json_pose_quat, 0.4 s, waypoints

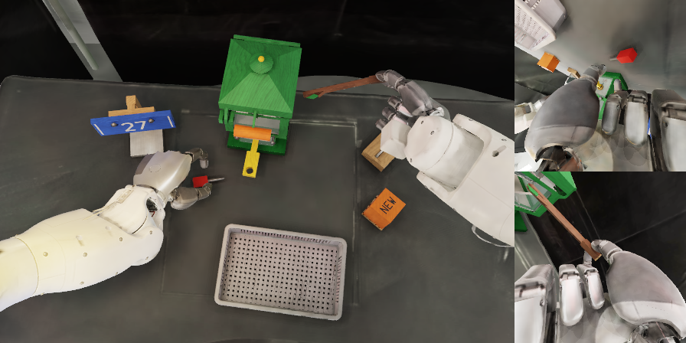R 645 -200 224, 75 65 -14, -9 30 95, 9, tips -43 -85 194, -42 -101 194, -25 -77 96, -5 -80 91, 13 -87 82. L 511 121 57, 19 -44 -88, 97 23 10, 31, tips -46 75 196, -45 114 196, -25 77 98, -4 79 93, 14 85 83. Camera 237 13 950, 30 0 -95, 1 -100 0
{"right": {"position": [0.645, -0.200, 0.224], "rotation": [0.357, 0.212, 0.724, 0.551], "gripper": 0.009, "thumb": [-0.043, -0.085, 0.194], "index": [-0.042, -0.101, 0.194], "middle": [-0.025, -0.077, 0.096], "ring": [-0.005, -0.080, 0.091], "little": [0.013, -0.087, 0.082]}, "left": {"position": [0.511, 0.121, 0.057], "rotation": [0.220, 0.611, 0.752, -0.115], "gripper": 0.031, "thumb": [-0.046, 0.075, 0.196], "index": [-0.045, 0.114, 0.196], "middle": [-0.025, 0.077, 0.098], "ring": [-0.004, 0.079, 0.093], "little": [0.014, 0.085, 0.083]}}

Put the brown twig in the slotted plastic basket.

{"right": {"position": [0.617, -0.197, 0.215], "rotation": [0.296, 0.264, 0.760, 0.515], "gripper": 0.000, "thumb": [-0.043, -0.084, 0.194]}, "left": {"gripper": 0.033, "index": [-0.044, 0.114, 0.196]}}
